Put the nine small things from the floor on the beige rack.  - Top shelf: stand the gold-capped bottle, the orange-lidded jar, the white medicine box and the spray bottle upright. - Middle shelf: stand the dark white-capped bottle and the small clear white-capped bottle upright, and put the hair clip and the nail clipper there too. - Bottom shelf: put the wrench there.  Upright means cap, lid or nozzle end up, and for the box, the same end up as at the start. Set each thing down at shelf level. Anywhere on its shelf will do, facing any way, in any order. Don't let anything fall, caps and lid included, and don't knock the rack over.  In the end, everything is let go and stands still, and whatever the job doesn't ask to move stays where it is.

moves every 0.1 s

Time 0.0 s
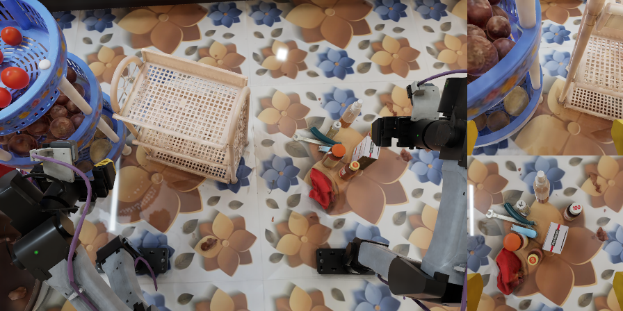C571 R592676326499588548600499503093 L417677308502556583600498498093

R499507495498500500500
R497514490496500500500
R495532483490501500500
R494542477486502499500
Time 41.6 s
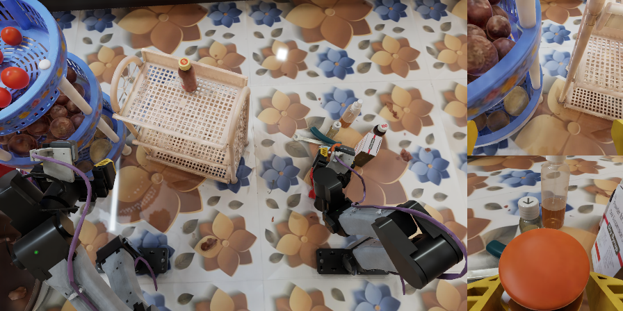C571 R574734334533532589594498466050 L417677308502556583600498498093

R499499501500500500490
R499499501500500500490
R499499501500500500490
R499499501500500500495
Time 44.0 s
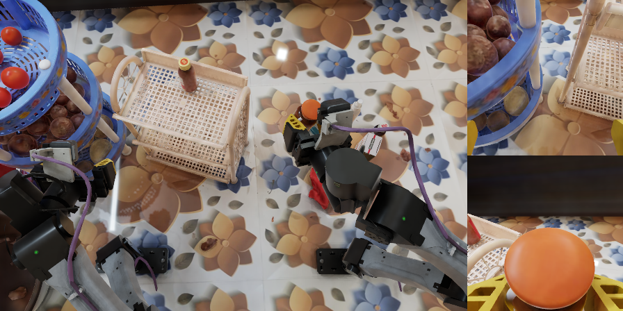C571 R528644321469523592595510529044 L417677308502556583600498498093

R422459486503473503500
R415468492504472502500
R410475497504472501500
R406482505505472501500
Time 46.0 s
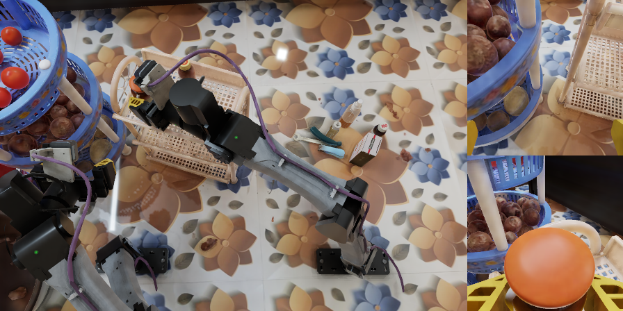C571 R448656339420524555556499583044 L417677308502556583600498498093

R491486502504498508500
R491487502504498507500
R491487502504498507500
R491488502504498507500
R491487502504498507500
R491487502504498507500
R491488502504498507500
R491488502504498507500
R491488502504498507500
R491488502504498507500
R491488502504498507500
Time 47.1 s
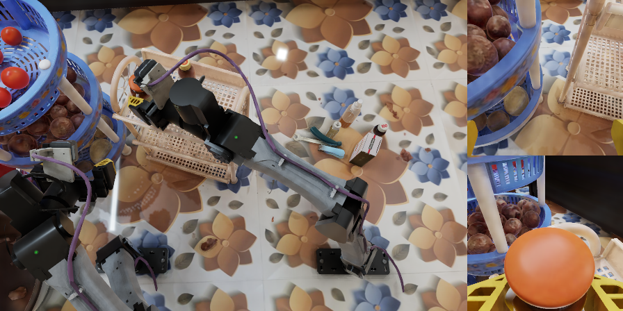C571 R447655339419522555556499583044 L417677308502556583600498498093

R492489502503498507500
R494490501503498505500
R496490501502499504500
R498491501502499504500
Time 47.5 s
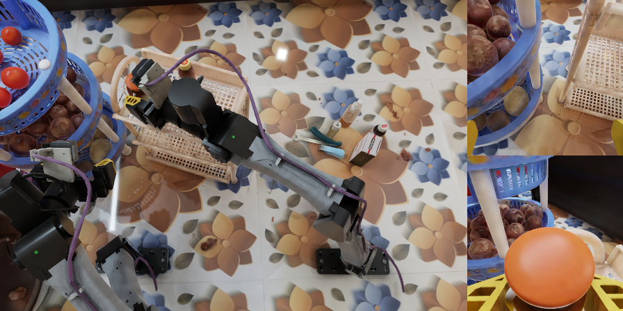C571 R446655339418520554555499584044 L417677308502556583600498498093

R499491501502500503500
R499493501501500503500
R500494501
R499494501
R499494501
R502495500
R503496498
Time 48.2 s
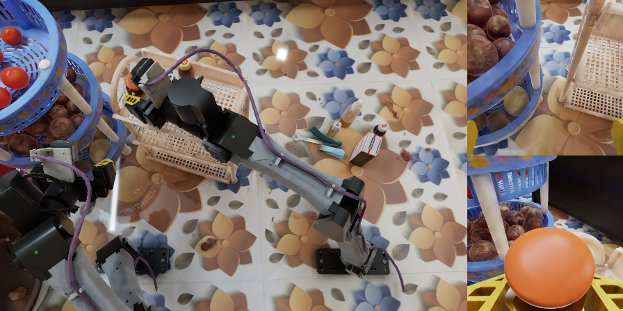C571 R446654339418518554555499584044 L417677308502556583600498498093

R503499498
R503502498
R505501498
R506496497501500503500
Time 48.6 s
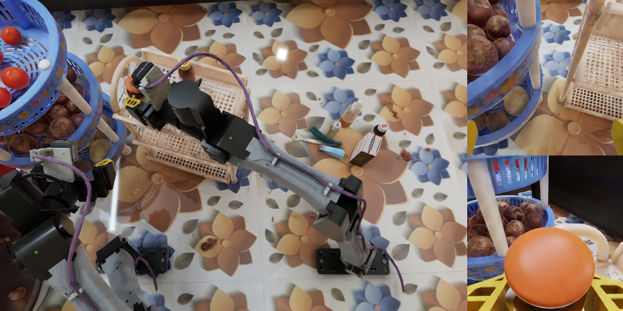C571 R445658340418519554555499584044 L417677308502556583600498498093

R506495496501500503500
R508498496
R508501495
R509503495
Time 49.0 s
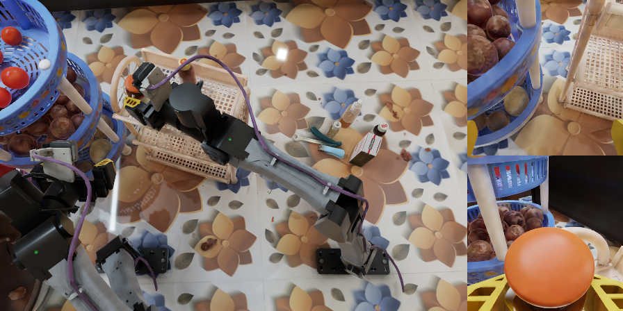C571 R444658340417515554555499584044 L417677308502556583600498498093

R508506496
R500500500500500500500
hold
hold
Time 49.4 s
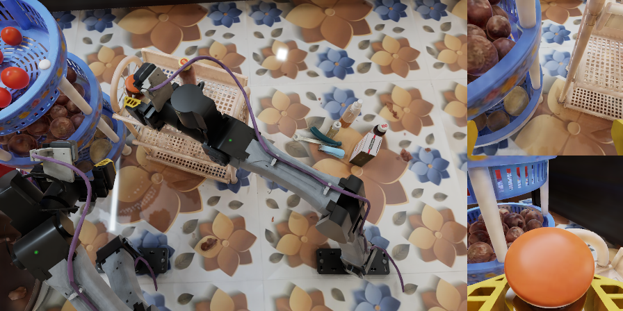C571 R445657340417514554555499584044 L417677308502556583600498498093

hold
hold
R501502500
R500503500
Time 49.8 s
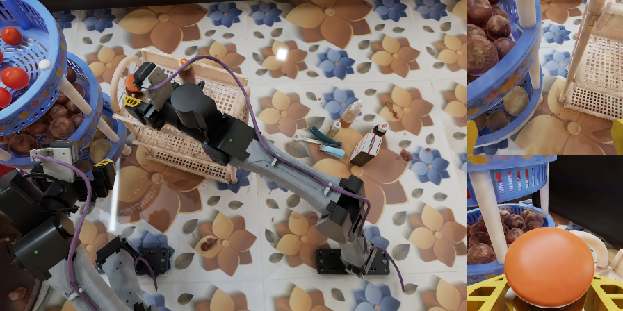C571 R445657340417514554555499584044 L417677308502556583600498498093

R500503500
R500503500
R500503500
R500502500500500500521
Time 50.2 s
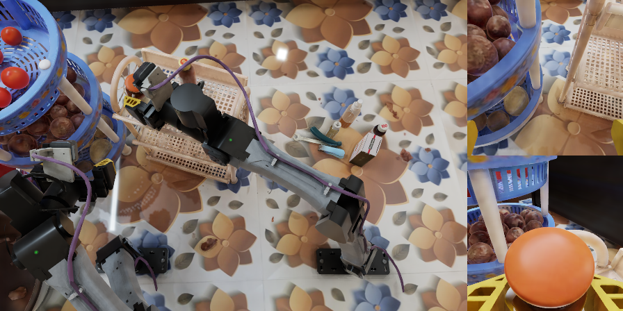C571 R445657340417514554555499584047 L417677308502556583600498498093

R500502500500500500521
R500503500500500500514
R500502500
R500503500
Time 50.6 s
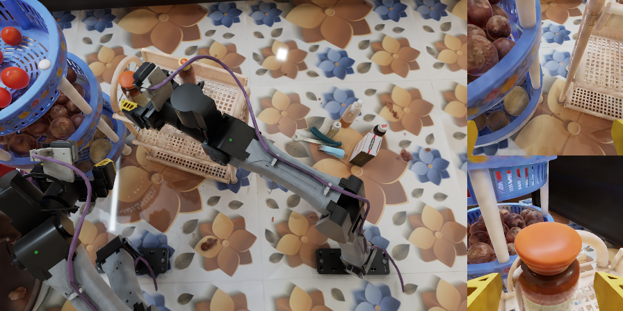C571 R445657340417514554555499584064 L417677308502556583600498498093

R500502500
R508498495
R515494491
R528491484499501498500
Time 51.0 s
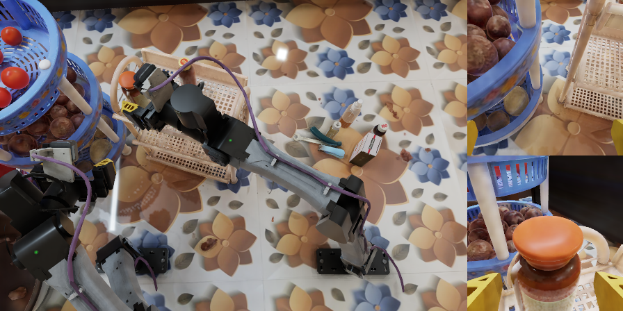C571 R445659339417516554555499584064 L417677308502556583600498498093

R541483478499503497500
R558467465500504496500
R569460455501505494500
R581469457500511488507
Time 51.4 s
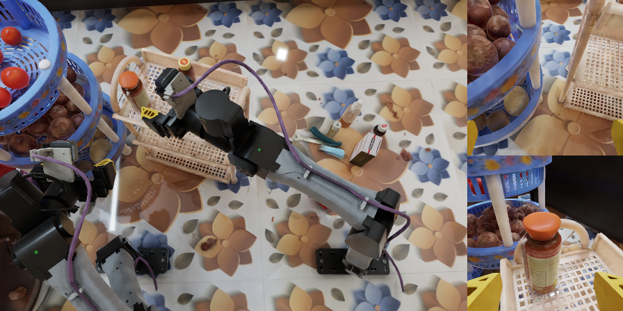C571 R460649331419517556557498582066 L417677308502556583600498498093

R586483463498516481507
R589510470493522472500
R592533476489526464500
R595548481485530461500
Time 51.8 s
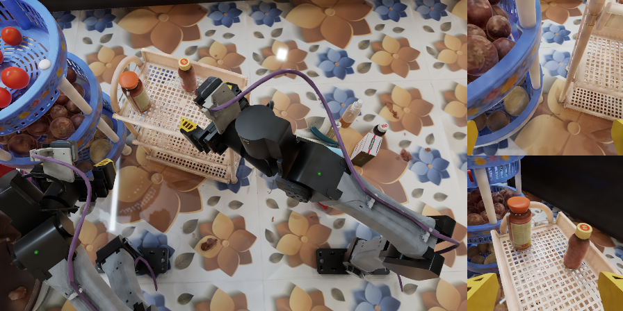C571 R483643322434532568568488572070 L417677308502556583600498498093

R601552483483533462500
R605556485481536467500
R608558487481538472500
R606560490482540477500
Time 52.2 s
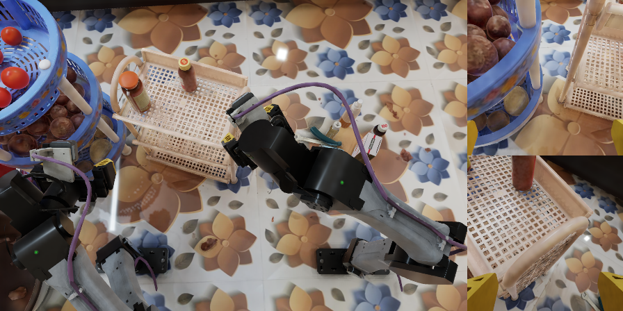C571 R506657319467559574582478554070 L417677308502556583600498498093

R605563493483541481500
R604567494486541485500
R601566493489540488500
R596561488495536492500
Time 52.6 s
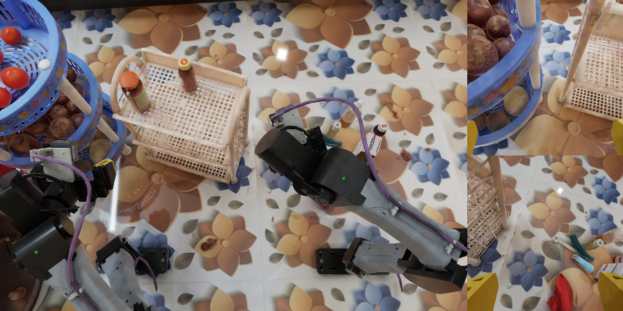C571 R532678319502573568593474526070 L417677308502556583600498498093

R592555486501533495500
R588553483507530497500
R583549485513528499500
R578548485519525499500
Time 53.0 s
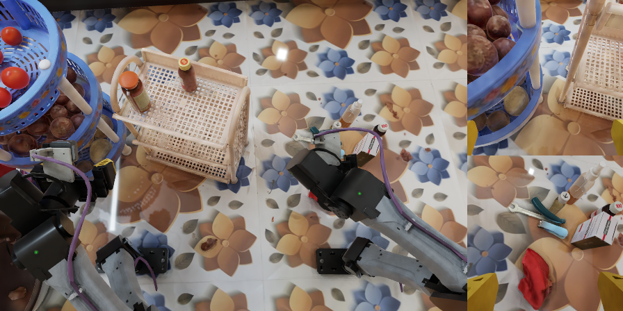C571 R558697313522572565596471500070 L417677308502556583600498498093

R576547486522523499500
R573543489525521499500
R570540494527520499500
R561531504529517499500
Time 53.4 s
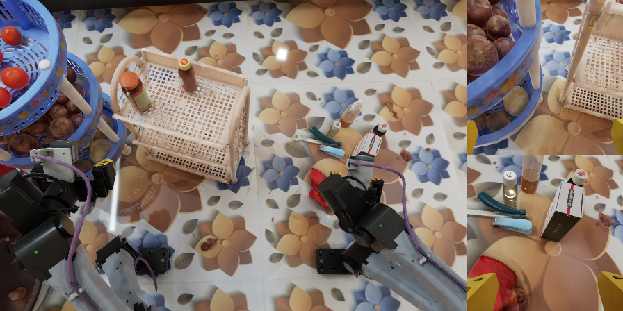C571 R580713309534559573594477475070 L417677308502556583600498498093

R552526513528514498500
R537514524526510499500
R524507531524506500500
R508499534520501501500
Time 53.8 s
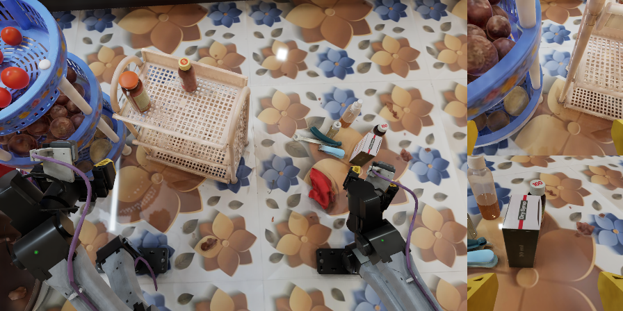C571 R594720315545541579589487456070 L417677308502556583600498498093

R500495533518498503500
R496494529515497503500
R497496524513498504500
R497497517511498503500
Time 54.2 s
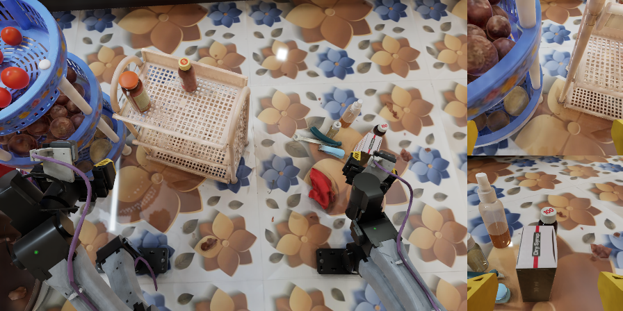C571 R593717324543532584590495456070 L417677308502556583600498498093

R498499511508499503500
R499502504505499502500
R501506499
R502508496
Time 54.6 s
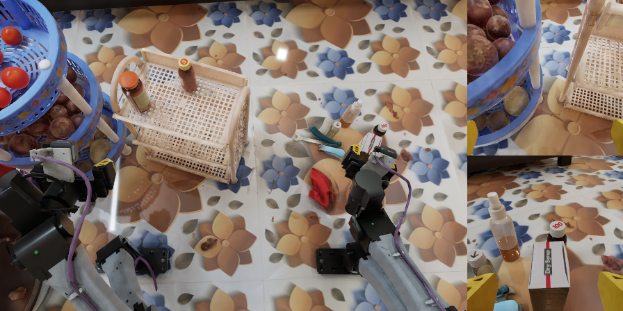C571 R592714327541528587590500457070 L417677308502556583600498498093

R502511495
R502512494
R502512494
R502513494
R502513493
R502513493
R502513493
R502514494
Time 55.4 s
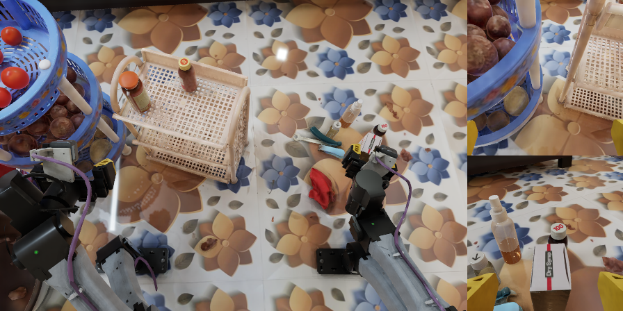C571 R592714328541527587590501457070 L417677308502556583600498498093

R502514494
R502512494
R502509495
R502510495
R502511495
R502510495
R502510495
R502510495
R502510495
R502510495
R502510495
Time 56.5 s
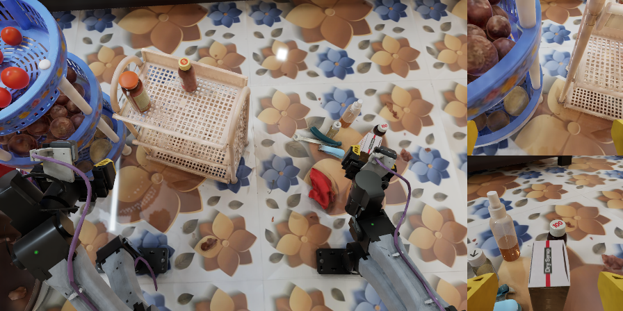C571 R592716327541528587590500457070 L417677308502556583600498498093

R502510495
R502508496
R501503498
hold
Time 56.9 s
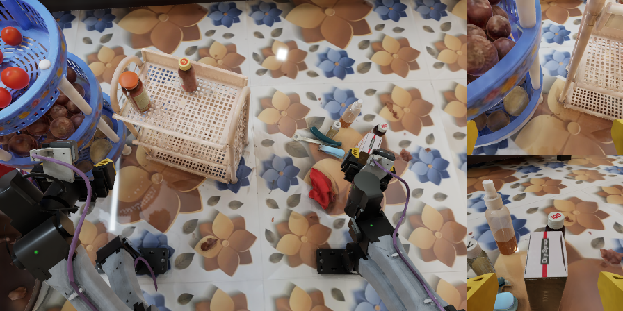C571 R593718326541530586590499457070 L417677308502556583600498498093

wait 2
R502501501
R502504503
R503508507501501500500
R503512511
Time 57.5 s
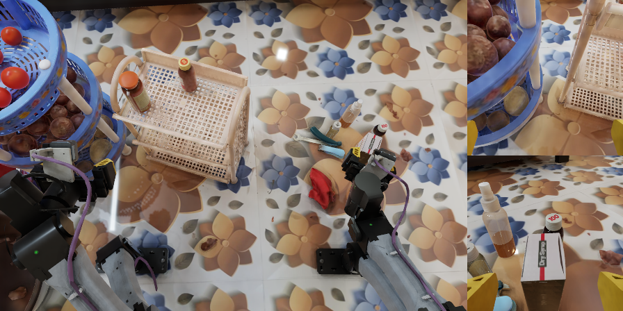C571 R594719327543529586590499456070 L417677308502556583600498498093

R503514514
R503511515503500500500
R502505516505499500500
R502502516507499501500
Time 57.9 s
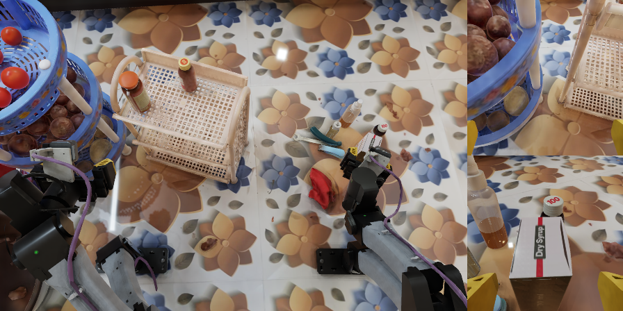C571 R596727330544533584589496455070 L417677308502556583600498498093

R502500515507499501500
R502500514506499501500
R501499513506499501500
R501500511505499500500
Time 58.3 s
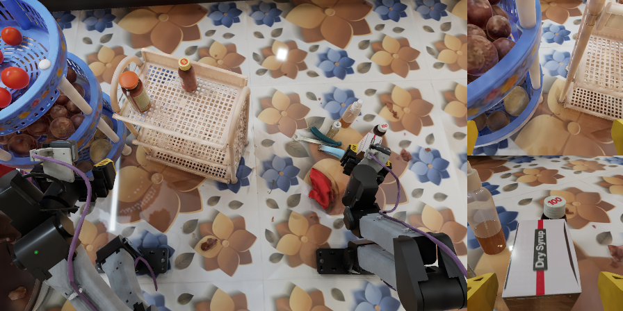C571 R597729333544531584589497454070 L417677308502556583600498498093

R501498513506498500500
R501495516506499500500
R501495514506499501500
R500494513505499501500
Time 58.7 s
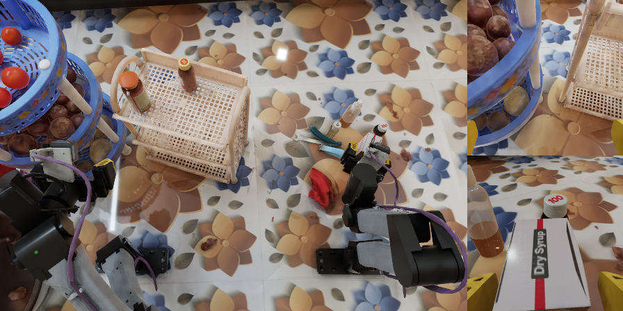C571 R598731335545530584589497454070 L417677308502556583600498498093

R499492512505499501500
R499492510504499500500
R498495507
R499499504501499500500
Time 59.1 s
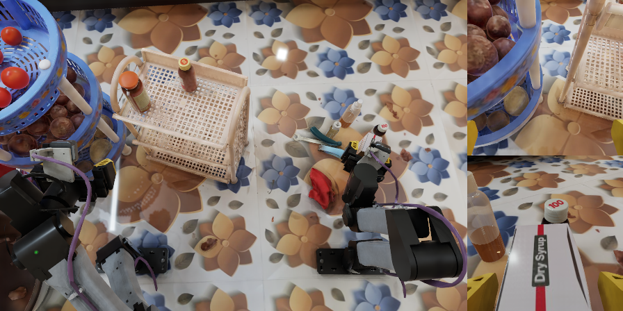C571 R598731336545528585589499454070 L417677308502556583600498498093

R499500503
R499501502
R499500502
R499500502
R499500502
R499501502
R499501502
R499500502
R499501502
R499501502
R499501502
R499501502
R499501502
R499501502
R500501502
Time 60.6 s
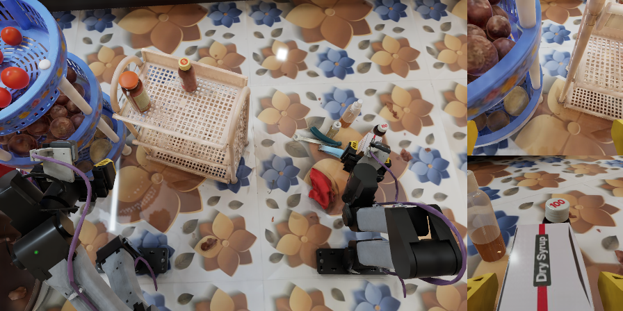C571 R598731336544528585589499454070 L417677308502556583600498498093

R500499502
R500499502
R500498502
R500498502
R500498502
R500498502
R500498502
R500498502
R500498502
R500498502
R500498502501500500495
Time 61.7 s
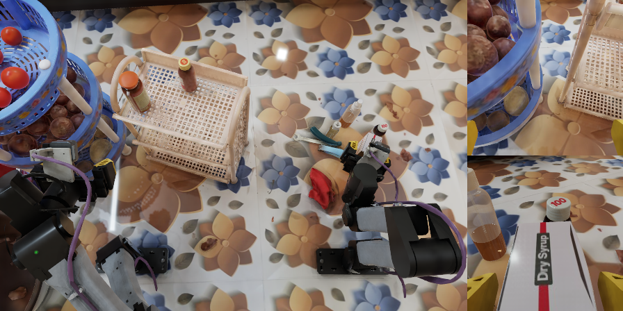C571 R598731336544528585589498455070 L417677308502556583600498498093

R500498502501500500495
R500498502501500500490
R500498501500500500490
R500498501500500500490
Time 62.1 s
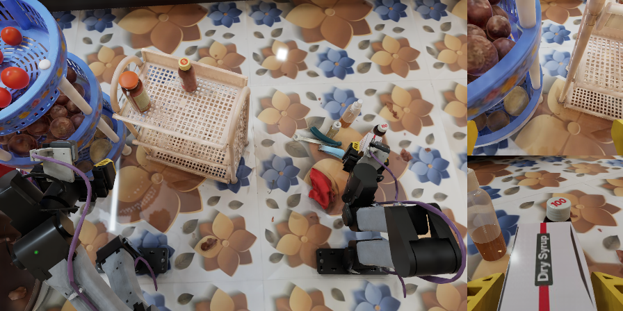C571 R598731337544528585589499455057 L417677308502556583600498498093

R500498501500500500490
R500499501500500500490
R500499501500500500490
R500499501500500500490
